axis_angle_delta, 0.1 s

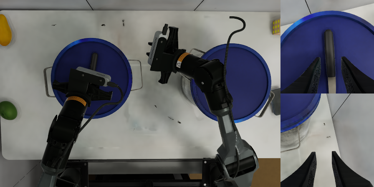R 478 -17 280, 34 59 -73, 94 -16 31, 25. L 402 172 296, 55 -12 -82, -22 -98 0, 32. Camera 407 33 1097, -8 -2 -100, -1 -100 2

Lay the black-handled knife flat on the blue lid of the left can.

right position: 0.0 0.0 0.0; rotation: -0.93 -0.35 -0.05 0.1; gripper: 2.5
left position: -1.1 0.1 3.6; rotation: -0.36 -0.93 -0.09 5.1; gripper: 3.3
